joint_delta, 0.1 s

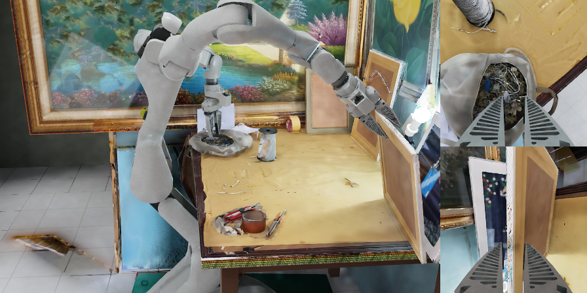R joints 83 -56 -160 -119 -132 34 -9, 535 -311 347, 74 3 -67, -67 12 -73, 42. L joints 160 63 -75 -148 -17 74 -56, 51 443 103, 4 3 -100, -72 -69 -5, 39. Base. Camera -168 -1703 823, 11 93 -34, 99 -11 0

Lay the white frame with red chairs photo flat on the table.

R501469511526464471430499 L500500500500500500500501 B500500500
